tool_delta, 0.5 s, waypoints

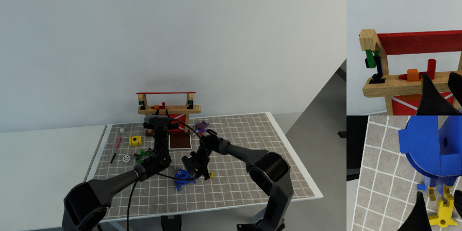R 100 824 362, -23 96 -14, -41 3 91, 37. L -50 571 527, 2 -1 100, 100 0 -2, 29. Camera 889, 0 75 67, 100 0 0

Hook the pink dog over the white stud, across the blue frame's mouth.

R502501493499500499499 L491496499495497504500
